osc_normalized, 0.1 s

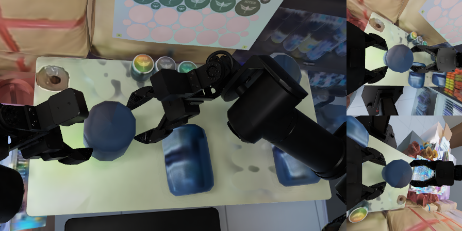R 359 109 120, -13 59 -80, 97 24 2, 60. L 334 211 122, 16 -56 -81, -97 -25 -1, 59. Camera 153 201 844, 29 -24 -93, -8 -97 23

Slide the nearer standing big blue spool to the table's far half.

[0.099, -0.017, -0.002, 0.000, 0.003, -0.102, -0.26, 0.132, -0.021, -0.005, -0.002, 0.005, -0.100, -0.25]
